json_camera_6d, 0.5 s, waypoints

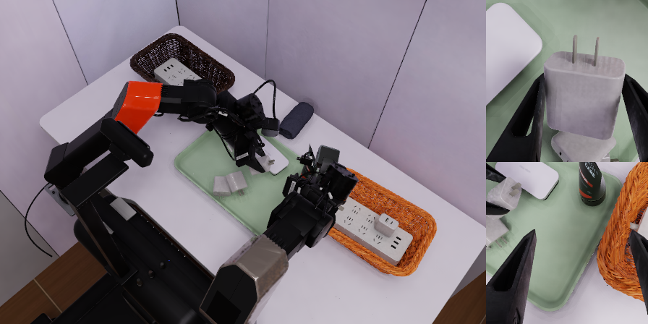R 151 42 1033, 9 -33 94, 96 29 1, 62. L 49 2 1199, 58 58 58, -8 74 -67, 49. Camera 1115, 0 -55 -84
{"right": {"position": [0.151, 0.042, 1.033], "rotation": [0.272, -0.899, -0.344, 0.958, 0.288, 0.005], "gripper": 0.062}, "left": {"position": [0.049, 0.002, 1.199], "rotation": [0.814, -0.342, -0.470, -0.076, 0.739, -0.669], "gripper": 0.049}}

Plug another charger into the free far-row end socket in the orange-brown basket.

{"right": {"position": [0.141, 0.049, 1.035], "rotation": [-0.072, -0.960, -0.270, 0.997, -0.066, -0.034], "gripper": 0.063}, "left": {"position": [0.066, 0.022, 1.168], "rotation": [0.710, -0.701, -0.066, 0.283, 0.371, -0.884], "gripper": 0.007}}
